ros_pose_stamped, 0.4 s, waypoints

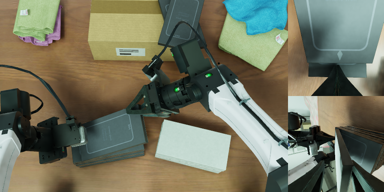R 256 32 199, -17 84 -52, 14 -50 -85, 40. L 192 199 110, 10 -51 -85, -98 -19 0, 0. Camera 32 11 904, 35 0 -94, 0 -100 0
right_pose: {position: {x: 0.2560, y: 0.0323, z: 0.1989}, orientation: {x: -0.866, y: -0.103, z: 0.040, w: 0.487}}
right_gripper: {position: 0.0403}
left_pose: {position: {x: 0.1925, y: 0.1993, z: 0.1101}, orientation: {x: 0.742, y: -0.614, z: 0.208, w: 0.172}}
left_gripper: {position: 0.0000}

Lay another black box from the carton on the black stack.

right_pose: {position: {x: 0.2670, y: 0.0152, z: 0.1352}, orientation: {x: -0.870, y: -0.096, z: 0.040, w: 0.482}}
right_gripper: {position: 0.0488}
left_pose: {position: {x: 0.1908, y: 0.2009, z: 0.1069}, orientation: {x: 0.743, y: -0.614, z: 0.204, w: 0.171}}
